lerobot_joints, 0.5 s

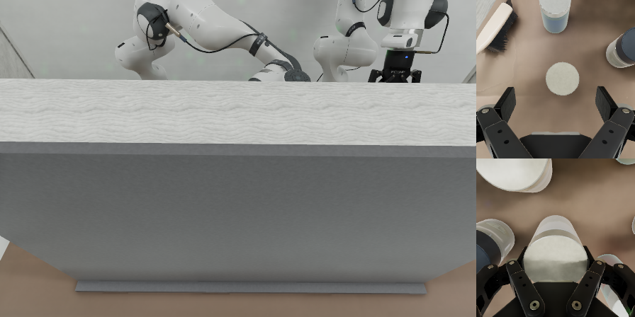R joints 42 31 5 -83 -3 114 58, 476 116 102, 1 -1 -100, -14 -99 1, 78. L joints -15 -61 16 -158 17 127 -7, 372 448 274, 47 0 -88, 1 -100 0, 88. Camera 1055 -30 879, -60 0 -80, -1 100 1
{"right_j1.pos": 42.3, "right_j2.pos": 30.9, "right_j3.pos": 5.2, "right_j4.pos": -82.6, "right_j5.pos": -3.3, "right_j6.pos": 113.8, "right_j7.pos": 58.0, "right_grip.pos": 89, "left_j1.pos": -15.2, "left_j2.pos": -60.5, "left_j3.pos": 15.8, "left_j4.pos": -158.1, "left_j5.pos": 16.9, "left_j6.pos": 127.2, "left_j7.pos": -7.2, "left_grip.pos": 100}

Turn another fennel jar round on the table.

{"right_j1.pos": 39.4, "right_j2.pos": 31.8, "right_j3.pos": 8.8, "right_j4.pos": -83.3, "right_j5.pos": -5.0, "right_j6.pos": 114.7, "right_j7.pos": 36.4, "right_grip.pos": 43, "left_j1.pos": -15.2, "left_j2.pos": -60.5, "left_j3.pos": 15.8, "left_j4.pos": -158.1, "left_j5.pos": 16.9, "left_j6.pos": 127.2, "left_j7.pos": -7.2, "left_grip.pos": 100}
